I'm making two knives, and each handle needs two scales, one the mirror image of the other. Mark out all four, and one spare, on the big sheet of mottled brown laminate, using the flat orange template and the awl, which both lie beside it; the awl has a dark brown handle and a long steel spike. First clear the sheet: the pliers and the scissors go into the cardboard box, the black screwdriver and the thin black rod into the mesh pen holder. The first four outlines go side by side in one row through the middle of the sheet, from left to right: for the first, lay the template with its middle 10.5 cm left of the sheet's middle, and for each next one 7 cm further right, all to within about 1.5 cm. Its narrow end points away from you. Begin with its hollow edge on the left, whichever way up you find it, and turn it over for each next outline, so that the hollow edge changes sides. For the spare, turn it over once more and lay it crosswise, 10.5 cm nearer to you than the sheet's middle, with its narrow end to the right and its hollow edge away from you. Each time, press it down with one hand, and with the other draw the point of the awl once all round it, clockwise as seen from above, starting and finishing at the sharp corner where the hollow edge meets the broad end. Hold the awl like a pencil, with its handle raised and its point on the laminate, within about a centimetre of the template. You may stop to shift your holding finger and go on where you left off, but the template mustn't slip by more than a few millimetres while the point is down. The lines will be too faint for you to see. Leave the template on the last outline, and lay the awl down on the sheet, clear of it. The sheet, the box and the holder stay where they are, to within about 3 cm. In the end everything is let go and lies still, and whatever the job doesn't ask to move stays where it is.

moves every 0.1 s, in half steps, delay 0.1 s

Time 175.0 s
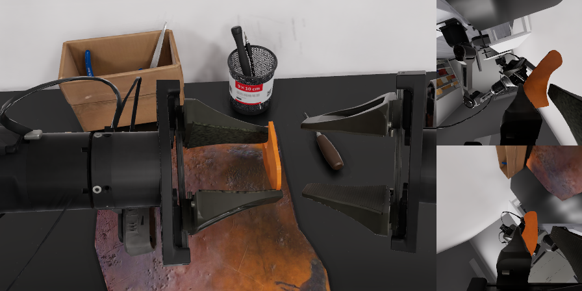C552 R519573302410530530509582443055 L511567297598514513491469595046

hold
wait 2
R487504504502500500495
R475506507502500498495
R468508514504502497494
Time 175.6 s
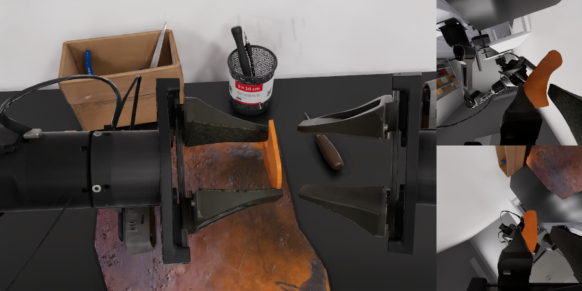C552 R516573301409530528509581442051 L511567297598514513491469595046

R469510518506504497500
R473510519506504497500
R477510519504504499500
R488506515
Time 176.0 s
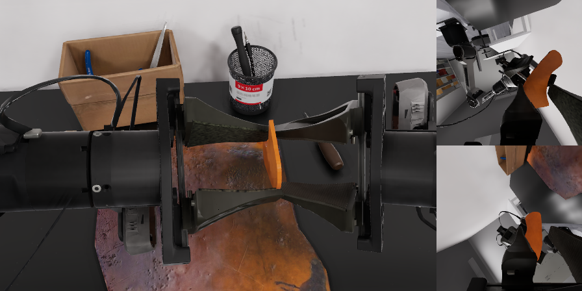C552 R511574303409530528510582443048 L511567297598514513491469595046

R496504512
R503502508
R503502508
R503502506504502497460
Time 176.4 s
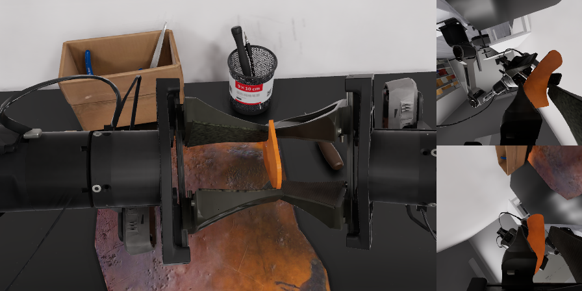C552 R510575304409530529509582443048 L511567297598514513491469595046

R503502506504502497460
R503502506502502498468
R503502504502502498472
R501502504502502498472
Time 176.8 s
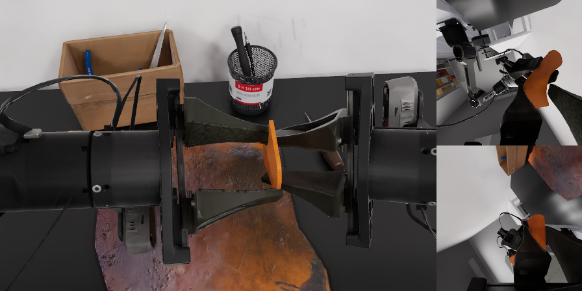C552 R510574304409530529509582444030 L511567297598514513491469595046

R502502502502502498472
hold
hold
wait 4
L500500500500502498522
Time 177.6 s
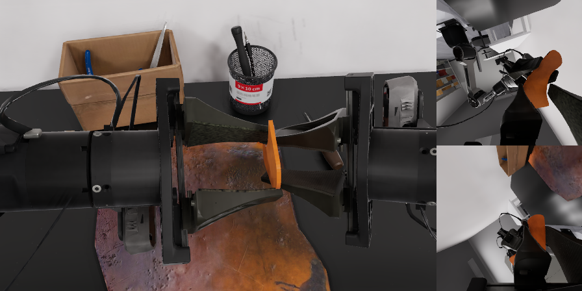C552 R510575304409530530509582444030 L511567297598514514491468595046

L500500500500500498522
R499500496 L500500500500500500513
R497498492
R497498492
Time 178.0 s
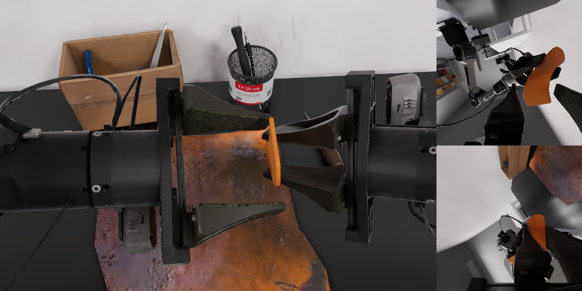C552 R511575305410531532509583445029 L511567297598513513492469595067

R497498492
R497498492
R497498494
R499498496 L478500499
L456496496
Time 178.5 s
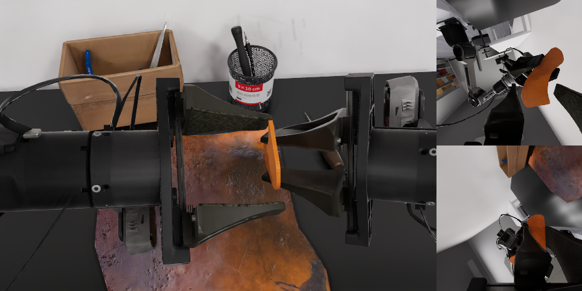C552 R510575305410531530509583444029 L511567297598513513491469595067

R502512502508494487490 L434504499499498506500
R505524505518490472490 L423514502498498512500
R502552518526482453490 L425554533489494525487
R498578534528476439490 L429588561481490536487
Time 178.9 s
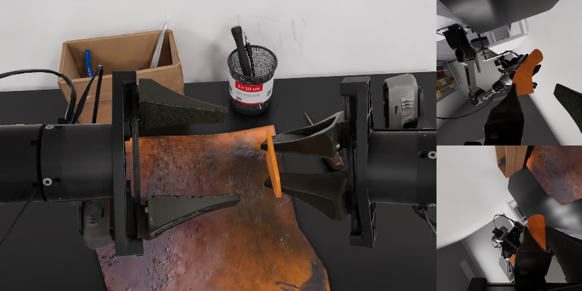C552 R511578304412539527522584451029 L499568300597518517490469594062

R495598554531474431490 L430612584474488543482
R496606564534474428490 L429624592470488544488
R495606570537472430490 L423630591470488544483
R494604574537470432490 L420634588470486544489
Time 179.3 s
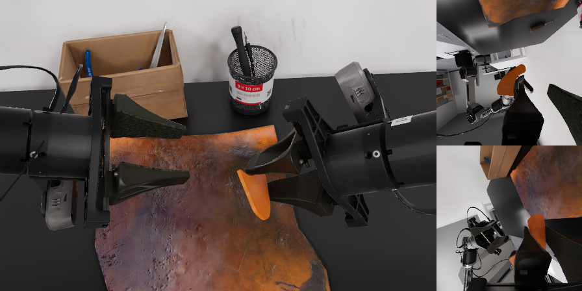C552 R509594310428566520560575472029 L488586314589542517490481598038

R492602580539468436490 L415636582470488542484
R489600583540464439490 L411638575470488540489
R483596584544462441490 L409640567470490540483
R477594586546458443490 L408642558470492540488
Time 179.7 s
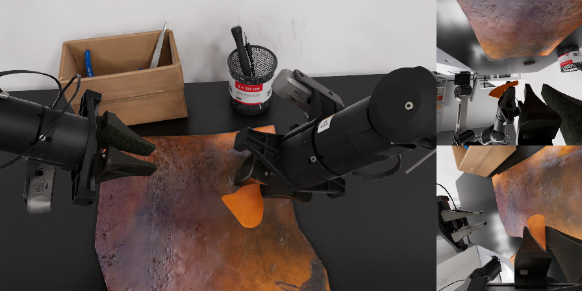C552 R508612321450584520586551500029 L475608326577563513488495599017

R467592582545456447490 L415634547475496539489
R461592580545452449490 L424624540477498537495
R454592571544452455490 L450594528486502530493
R451590562542452459490 L471570520491506525500
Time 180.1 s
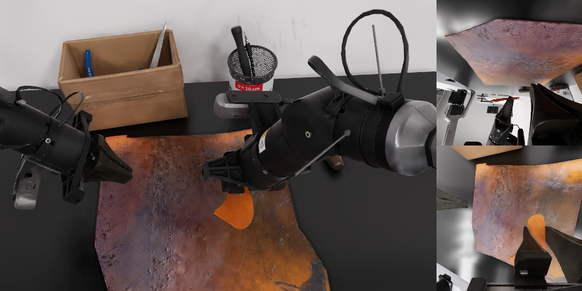C552 R503631332473592529592516536029 L463629334562579503487506599000

R460574547532462470490 L487538510496506516500
R469558534523470479490 L495518505499504508500
R477538523515482492490 L500508502
R484528518510492499490 L500506500
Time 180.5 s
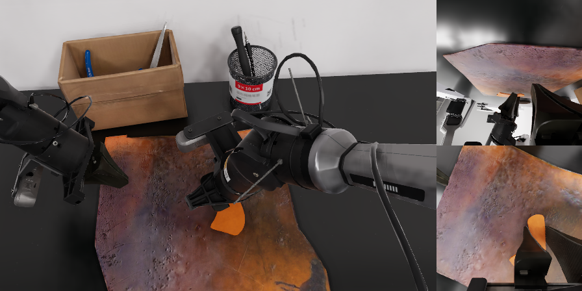C552 R500641335480592534586500551029 L462632334559581501489507599000

R486514514508496503490 L500506500
R486506512505498505490 L500506500
R487500510503498504490 L500506500
R487500508 L498504500
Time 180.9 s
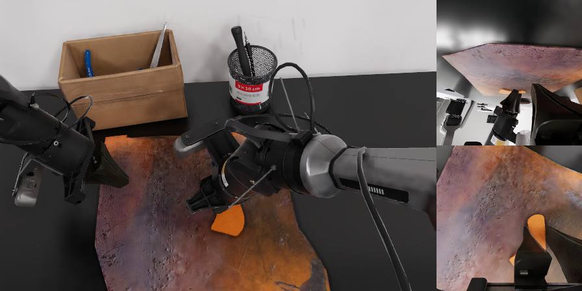C552 R499642336480591535586499552029 L462633335558581501489506599000

R487500508
R487500506
R489500507
R493500505
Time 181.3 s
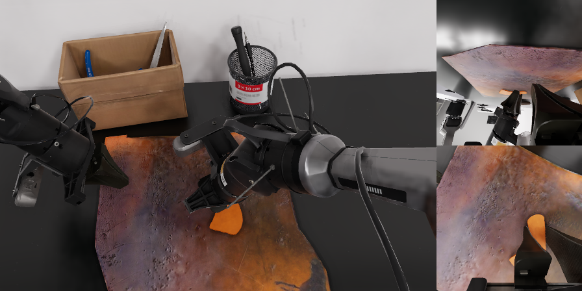C552 R498642336479591536585500552029 L462633334558581501490506599000

R496500501
hold
hold
hold
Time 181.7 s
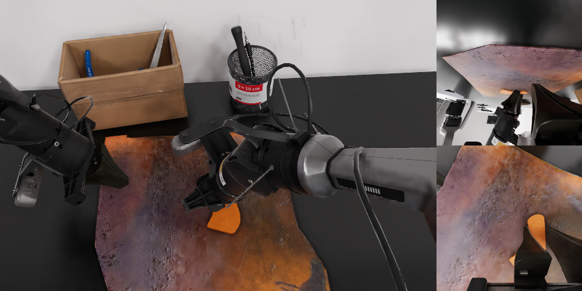C552 R498642337478591536585500552029 L462633334558581501489506599000

R500500500500500500523
R500500500500500500523
R500500500500500500519
hold
hold
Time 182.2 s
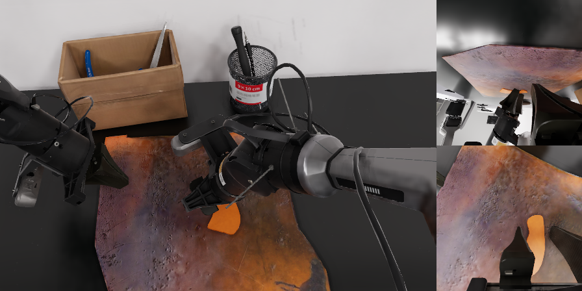C552 R498642337478591536585500552051 L462633334558581501489506599000

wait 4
R502484500
R502468500
R516450514511500511500 L512484504502498500500
R530434532521502523500 L525466507506496501500
R563442561536506533510 L570462519508498499500
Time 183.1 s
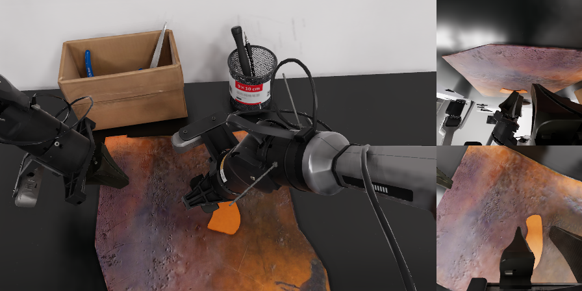C552 R499637338474588539585502553051 L463632335558582501488507599000

R588456580544512536510 L611462531510500497500
R605468578546514534511 L641482531506500497500
R578474555533512523506 L604494522
R588472554538514519500 L607510516
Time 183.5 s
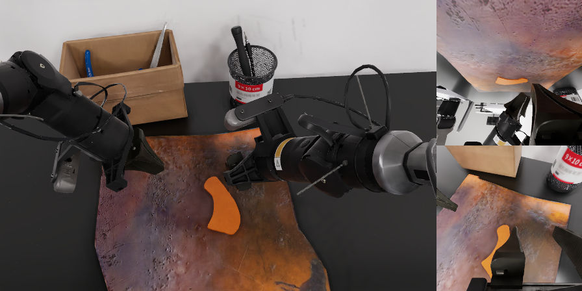C552 R514634349463573558588507548066 L481629338558582504490503599000

R608468551542520516506 L601526513496498497500
R635468548550526519506 L605538512
R640470537549526512508 L582540507494500497500
R636472526547526508505 L554536503
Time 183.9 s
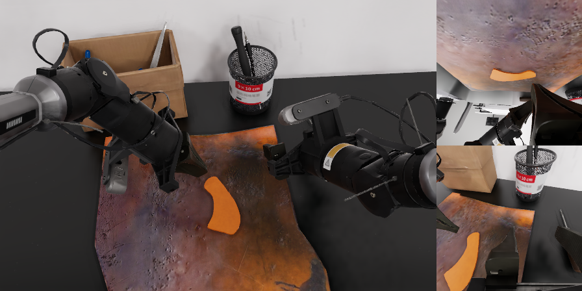C552 R535631356467552579593504537075 L497637339557582501490506599000

R603488516536520503505 L528518504
R574504508524514499500 L513504506
R540508503512508500500 L509494505
R520504501506504499500 L509492505
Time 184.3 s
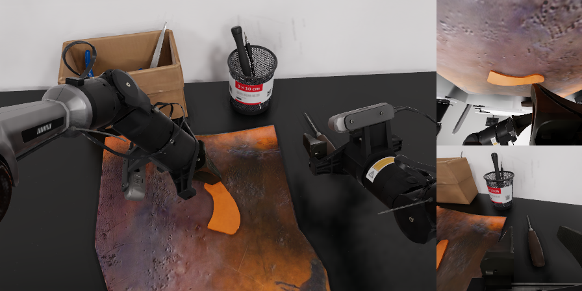C552 R545631357472541587595500531078 L498639340557582501489507599000

R510500499 L508492503
R508500499 L508492503
R508502497 L508494501
R508502497 L506496501
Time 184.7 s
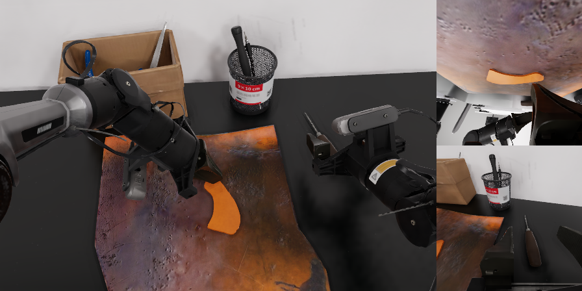C552 R546631358473540587595499530078 L499638340558582501489507599000

R506502499 L504496501
R504500501
hold
hold
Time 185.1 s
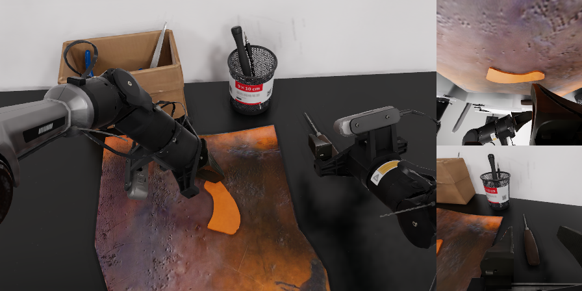C552 R547631357473540588596499530076 L499638340558581501489506599000

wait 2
R498518502500500500491 L498504500500496500500
R497536504500500500491 L496508499500494500500
R495548505500500500487 L494508499
R491546509502500502491 L496504497
R489538511502500502491 L497510496
